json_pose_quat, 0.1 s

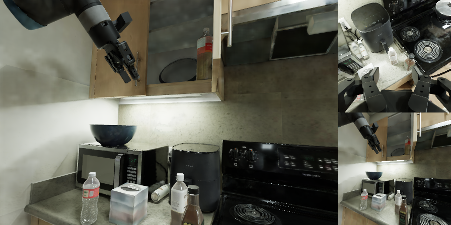R 392 -188 561, 57 -30 -77, -54 -84 -7, 58. Camera -27 -488 412, 93 37 8, 36 -93 3
{"arm": {"position": [0.392, -0.188, 0.561], "rotation": [0.065, 0.899, -0.275, 0.335], "gripper": 0.058}}

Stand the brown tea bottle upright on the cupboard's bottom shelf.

{"arm": {"position": [0.400, -0.212, 0.511], "rotation": [0.078, 0.885, -0.264, 0.376]}}
